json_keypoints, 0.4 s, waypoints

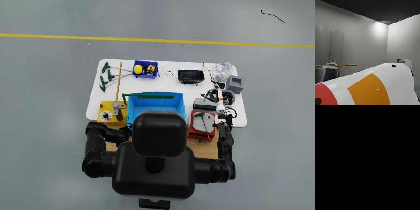R 515 -278 342, 45 77 45, 85 -53 7, 96, tips -41 96 189, -33 208 193, -47 126 145, -65 132 133, -87 137 128. L 301 -101 196, 75 -65 10, -2 -18 -98, 74, tips 34 87 194, 36 190 206, 41 119 149, 61 124 139, 84 127 136. Camera -169 -10 1284, 50 2 -87, 6 -100 2
{"right": {"points": [461.2, -371.2, 288.1, 465.6, -247.8, 338.2, 563.7, -309.1, 346.4], "thumb": [-40.6, 96.3, 188.5], "index": [-33.1, 207.7, 193.4], "middle": [-46.5, 125.7, 145.0], "ring": [-65.0, 131.7, 132.8], "little": [-87.4, 136.8, 128.4]}, "left": {"points": [210.2, -23.3, 183.9, 299.4, -109.9, 150.1, 301.7, -92.5, 242.5], "thumb": [33.9, 86.6, 194.5], "index": [36.1, 190.0, 205.6], "middle": [41.2, 119.2, 149.2], "ring": [61.4, 124.0, 139.4], "little": [84.2, 126.9, 136.5]}}

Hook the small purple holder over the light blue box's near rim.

{"left": {"points": [208.2, -23.5, 171.8, 297.6, -108.3, 147.5, 299.7, -94.6, 220.0], "thumb": [33.8, 86.3, 194.4], "index": [36.0, 190.0, 205.6]}}
